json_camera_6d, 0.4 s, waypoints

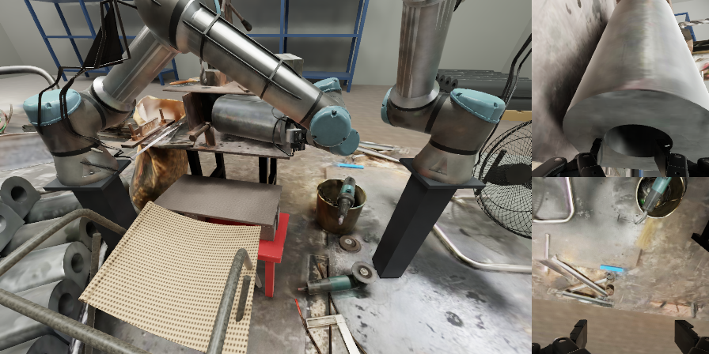R 600 -580 735, 0 44 90, -100 -1 1, 88. L 94 -190 812, -36 -33 87, -2 -93 -36, 56. Camera 368, 0 -83 -56
{"right": {"position": [0.600, -0.580, 0.735], "rotation": [-0.011, 0.899, -0.438, -1.000, -0.008, 0.009], "gripper": 0.088}, "left": {"position": [0.094, -0.190, 0.812], "rotation": [-0.931, 0.145, -0.335, -0.015, -0.932, -0.362], "gripper": 0.056}}

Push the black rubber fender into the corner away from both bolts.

{"right": {"position": [0.600, -0.580, 0.735], "rotation": [-0.011, 0.899, -0.438, -1.000, -0.008, 0.009], "gripper": 0.088}, "left": {"position": [0.091, -0.197, 0.816], "rotation": [-0.921, 0.159, -0.355, -0.021, -0.932, -0.362], "gripper": 0.058}}
